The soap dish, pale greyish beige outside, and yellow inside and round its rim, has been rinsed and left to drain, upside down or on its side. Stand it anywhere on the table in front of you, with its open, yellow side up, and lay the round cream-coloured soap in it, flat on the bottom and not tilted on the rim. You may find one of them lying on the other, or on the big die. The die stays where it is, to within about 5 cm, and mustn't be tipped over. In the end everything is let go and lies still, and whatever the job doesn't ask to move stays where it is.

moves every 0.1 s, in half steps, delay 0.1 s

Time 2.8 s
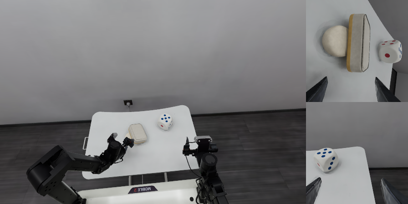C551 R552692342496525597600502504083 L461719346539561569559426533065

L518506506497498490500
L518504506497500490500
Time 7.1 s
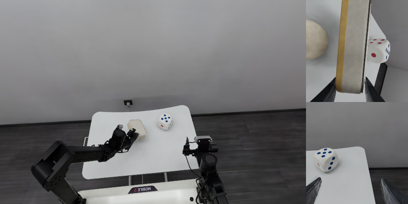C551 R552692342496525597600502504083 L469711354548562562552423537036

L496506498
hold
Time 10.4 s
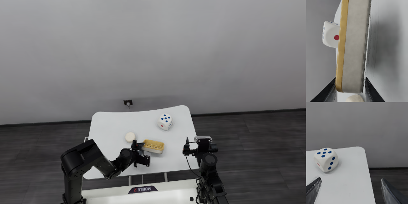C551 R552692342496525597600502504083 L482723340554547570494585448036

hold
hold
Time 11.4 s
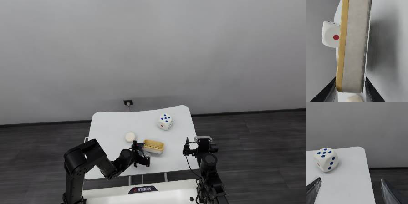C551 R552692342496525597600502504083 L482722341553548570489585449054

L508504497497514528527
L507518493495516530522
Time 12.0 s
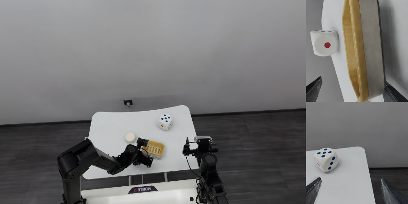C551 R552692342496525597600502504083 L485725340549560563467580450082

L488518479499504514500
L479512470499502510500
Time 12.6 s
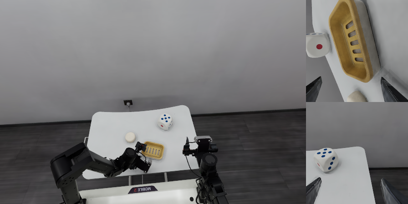C551 R552692342496525597600502504083 L481719337546566559456575450082

L467480513476518538500
L456500516472520541500
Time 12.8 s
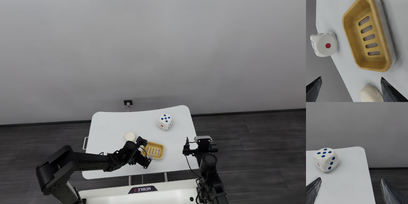C551 R552692342496525597600502504083 L479717339542572555449569448082

L458500520474520540500
L458502520474522538500
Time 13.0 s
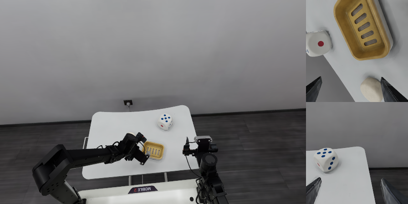C551 R552692342496525597600502504083 L476715343537580548439559447082

L458506520472522537500
L456512518470524537500
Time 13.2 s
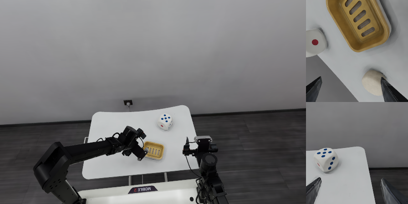C551 R552692342496525597600502504083 L473714347530586540431549447082

L458514516470524535500
L456520516468526533500
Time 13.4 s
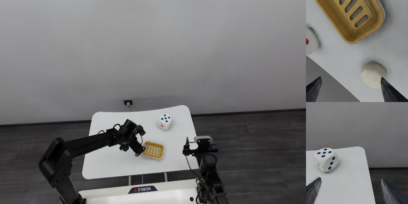C551 R552692342496525597600502504083 L469715352522593530421535449082

L458520516467526531500
L461522510467524527500
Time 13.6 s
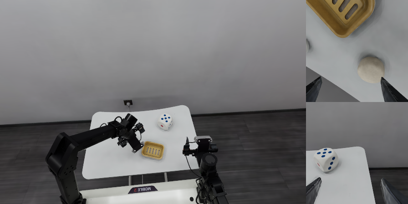C551 R552692342496525597600502504083 L465716356515597521416524452082

L465520505472520523500
L472518499476518520500
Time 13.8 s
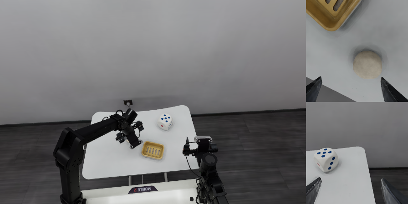C551 R552692342496525597600502504083 L463718358511598515413517454082

L483510492483512512500
L481506492485510511500
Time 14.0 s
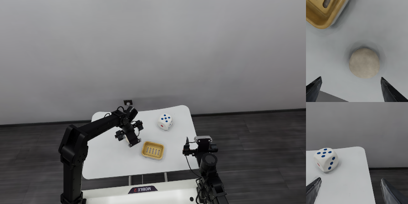C551 R552692342496525597600502504083 L462719359508599510410511457082

L482506494485510513500
L482508494485508513500
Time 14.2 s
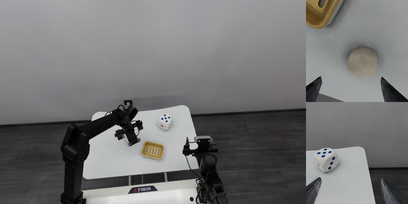C551 R552692342496525597600502504083 L461719360506600508409508460082

L479508494485508513500
L479506494487508511500
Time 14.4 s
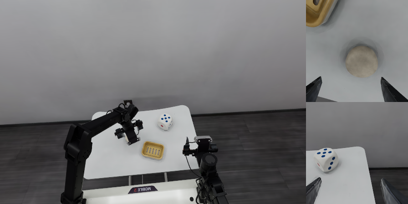C551 R552692342496525597600502504083 L460720361503600505408505461082

L481504494487508511500
L483504492487506511500
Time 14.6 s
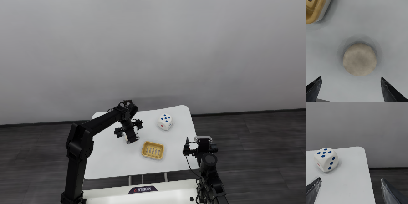C551 R552692342496525597600502504083 L459720362502600504407503462082

L487502489489504509500
L489500485491502505500
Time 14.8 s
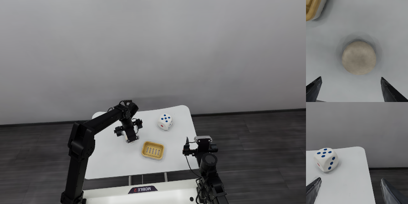C551 R552692342496525597600502504083 L459721363500600502407501463082

L491498485494502503500
L491498485494502503500
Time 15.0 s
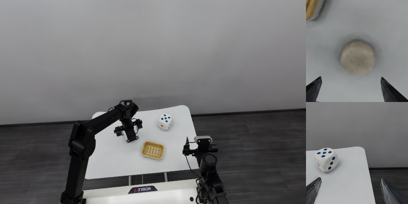C551 R552692342496525597600502504083 L459721363500600502407501464082

L491498485494502503500
L493498485494502503500
L491498485494502503500
L493498485494502503500
L493498485494502503500
L493498485494500503500
L493498485494500503500
L493498485494502503500
L493498485494502503500
L491498485494502503500
L491498485494500503500
L493498485494500503500
L493498485494500503500
L493498485494502503500
L493498485494502503500
L493498485494500503500
L493498485494500503500
L493498485494502503500
L493498485494502503500
L491498485494500503500
L493498485494500503500
L489526485494500503500
L486554484494500503500
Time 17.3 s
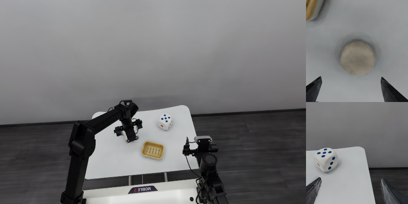C551 R552692342496525597600502504083 L458722362500600502407501464082

L487568487494502503500
L491566489
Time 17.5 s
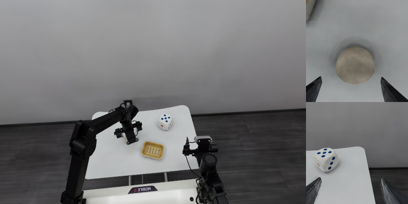C551 R552692342496525597600502504083 L458729361499600501407500464082

L495540491
L495520489
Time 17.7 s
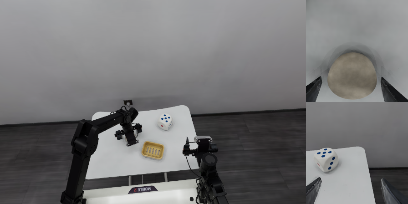C551 R552692342496525597600502504083 L457734362500600501407500463082

L495504487496500504460
L493502485496500504460
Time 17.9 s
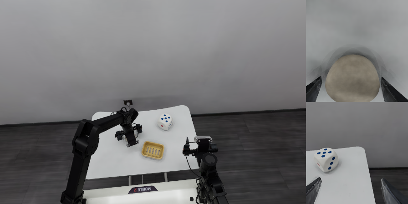C551 R552692342496525597600502504083 L457735362500600502407500463069

L493500485494502503460
L495500485494502503460
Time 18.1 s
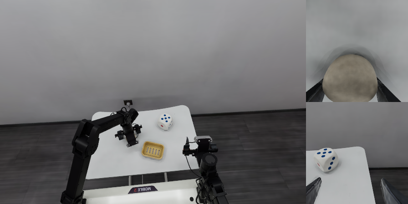C551 R552692342496525597600502504083 L457735362500600502407500463066

L495500485494502503460
L495500485494500503460
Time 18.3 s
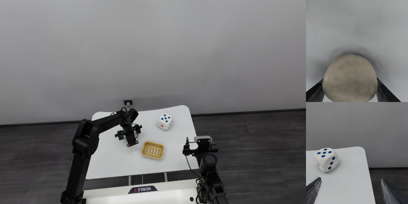C551 R552692342496525597600502504083 L457735362500600502407500463066

L502476480494504503490
L508450477494510503490
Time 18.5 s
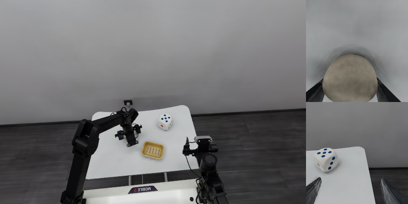C551 R552692342496525597600502504083 L457734362499600502407500464066

L532450463494518503490
L551460455496522504490
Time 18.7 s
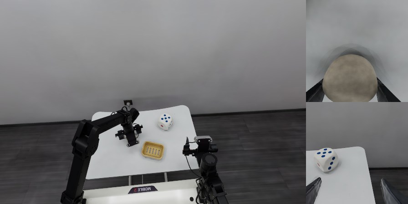C551 R552692342496525597600502504083 L460730361499600502405500468066

L551478453494520503490
L549480451494520503490
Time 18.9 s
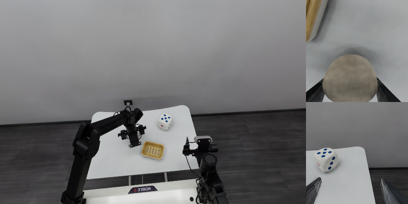C551 R552692342496525597600502504083 L467728357499600501403500475066

L551480453496520504490
L551482451496520504490
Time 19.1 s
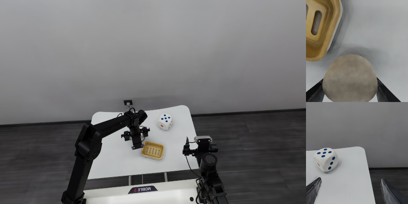C551 R552692342496525597600502504083 L472727354500600502402500480066

L555482449496522504490
L551486451494520503490
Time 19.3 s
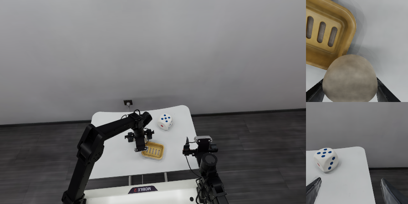C551 R552692342496525597600502504083 L478725350500600502401501487066

L545488454493518505490
L526492464493512505490
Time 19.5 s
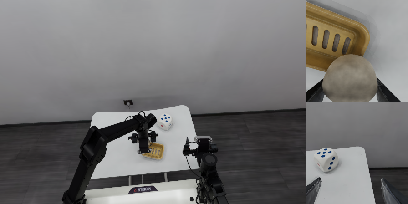C551 R552692342496525597600502504083 L484725347500600502400501493066

L517492470493512505490
L517492472493510505490
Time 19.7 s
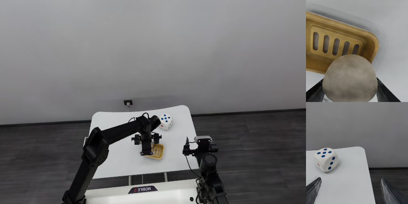C551 R552692342496525597600502504083 L487724345500600502400500497066

L519492470495510506490
L515492469495510506490
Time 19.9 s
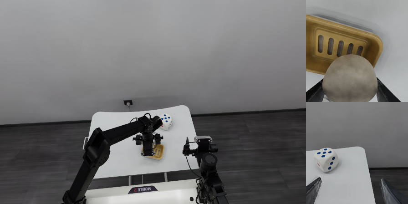C551 R552692342496525597600502504083 L489724344500600502400500499066

L508492477495508506490
L502494482495506506490
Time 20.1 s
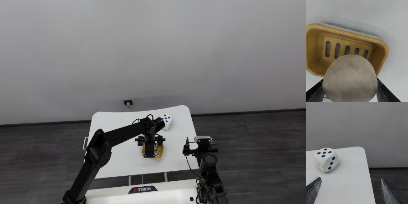C551 R552692342496525597600502504083 L492723342500600502400500501066

L502494480495506506490
L502494480495506506490
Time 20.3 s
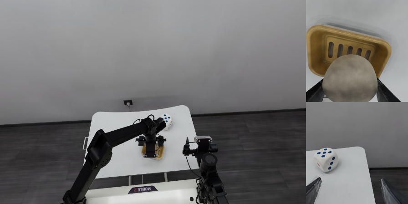C551 R552692342496525597600502504083 L492723342500600502400500502066

L504494480495506506490
L502494482495506506490
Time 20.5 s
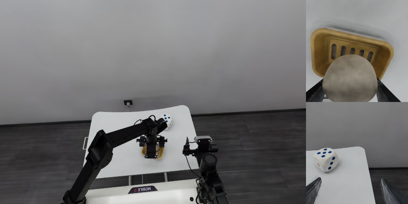C551 R552692342496525597600502504083 L494723341500600502400500504066

L496494483495504506490
L491496485495502506490
